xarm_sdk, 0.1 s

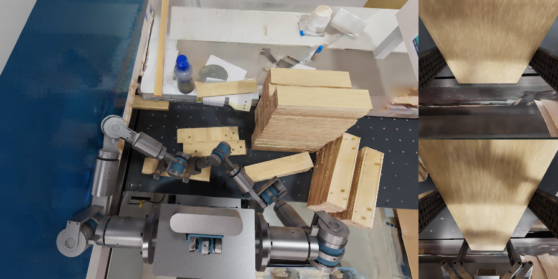R 303 170 48, 3 52 -85, -100 5 0, 89. L 313 327 52, 3 56 -83, -100 6 0, 89. Camera 56 2 1241, 35 1 -94, 6 -100 1
right.set_servo_cartesian([303.4, 170.4, 48.2, 179.8, 31.5, -93.1])
right.set_gripper_position(809)
left.set_servo_cartesian([312.6, 327.3, 51.5, 179.8, 34.2, -93.5])
left.set_gripper_position(809)

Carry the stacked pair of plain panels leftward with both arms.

right.set_servo_cartesian([307.2, 184.0, 49.4, 179.7, 31.6, -93.8])
right.set_gripper_position(680)
left.set_servo_cartesian([317.9, 340.4, 52.5, 179.6, 34.7, -94.2])
left.set_gripper_position(678)
